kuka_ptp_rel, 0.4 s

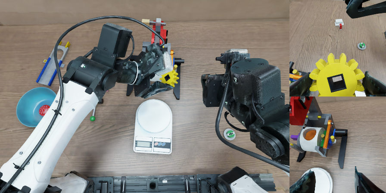R joints 27 62 75 -56 11 21, 280 -150 335, 74 16 -66, 7 -98 -16, 38. L joints -26 90 86 -45 48 39, 295 -35 316, 8 -86 -51, -100 -10 1, 52. Camera 65 26 792, 35 0 -94, -3 -100 -1

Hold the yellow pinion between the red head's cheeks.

R: PTP_REL {A1 16.33, A2 -3.19, A3 2.00, A4 5.06, A5 5.75, A6 17.31}
R: GRIP(37.7)
L: PTP_REL {A1 6.64, A2 -1.33, A3 3.42, A4 -1.02, A5 6.89, A6 3.68}
L: GRIP(11.8)
